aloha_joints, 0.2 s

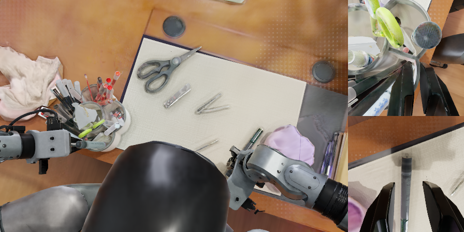R joints -76 -79 85 -46 -16 -1 66, 136 -127 51, -11 6 -99, 30 95 2, 28. L joints 84 62 48 -28 -29 -21 -50, 68 231 81, 26 -56 -79, -92 -38 -4, 7. Camera 103 15 705, 16 5 -99, 33 -94 0
[1.470, 1.089, 0.841, -0.495, -0.510, -0.374, -0.875, 0.09, -1.326, -1.371, 1.492, -0.795, -0.283, -0.014, 1.160, 0.34]

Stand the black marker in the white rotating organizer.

[1.470, 1.089, 0.841, -0.495, -0.510, -0.374, -0.875, 0.07, -1.326, -1.371, 1.492, -0.794, -0.283, -0.014, 1.160, 0.34]
